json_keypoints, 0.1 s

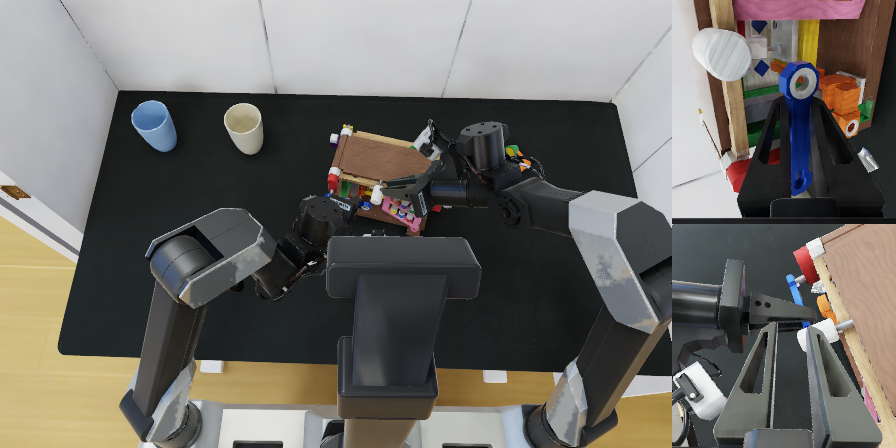R 358 -43 215, 26 82 -50, 79 -48 -38, 21. L 369 15 120, 75 -45 -49, -49 13 -86, 15. Camera -30 40 968, 39 1 -92, 1 -100 -1
{"right": {"points": [326.1, -142.2, 275.0, 341.5, -33.4, 222.7, 374.2, -53.4, 207.1]}, "left": {"points": [279.8, 69.1, 178.5, 360.7, 17.5, 104.3, 378.0, 12.8, 134.9]}}

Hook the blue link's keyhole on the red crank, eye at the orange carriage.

{"right": {"points": [326.1, -142.3, 275.0, 341.4, -33.3, 222.8, 374.4, -53.6, 207.0]}, "left": {"points": [285.7, 68.8, 178.3, 370.4, 16.1, 110.8, 380.2, 13.5, 128.1]}}
